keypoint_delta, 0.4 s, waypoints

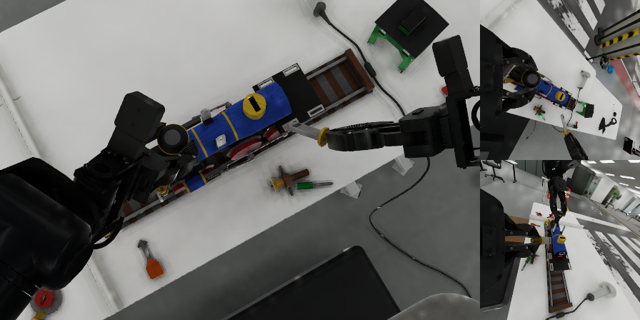R 150 886 224, -77 63 9, 60 67 44, 13. L -102 898 226, 30 81 50, 86 0 -51, 49. Camera 1101, 0 98 21, 100 0 0

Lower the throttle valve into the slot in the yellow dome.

R472451518518522504506506482 L501500500462500522537500478
